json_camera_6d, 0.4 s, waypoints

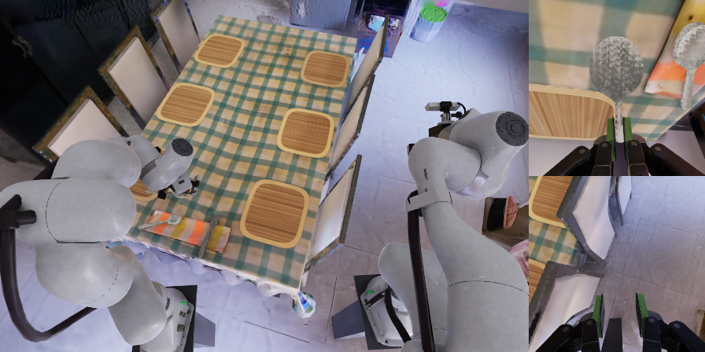R 463 -75 907, -1 4 100, 100 -5 1, 39. L -403 59 1181, -45 43 78, -8 85 -51, 11. Camera 1134, -1 -51 -86
{"right": {"position": [0.463, -0.075, 0.907], "rotation": [-0.049, -0.998, 0.036, 0.999, -0.049, 0.014], "gripper": 0.039}, "left": {"position": [-0.403, 0.059, 1.181], "rotation": [0.891, 0.291, 0.349, -0.077, 0.854, -0.515], "gripper": 0.011}}

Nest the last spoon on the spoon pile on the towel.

{"right": {"position": [0.464, -0.075, 0.907], "rotation": [-0.049, -0.998, 0.035, 0.999, -0.049, 0.013], "gripper": 0.040}, "left": {"position": [-0.424, 0.125, 1.158], "rotation": [0.890, 0.055, 0.453, 0.206, 0.837, -0.507], "gripper": 0.000}}
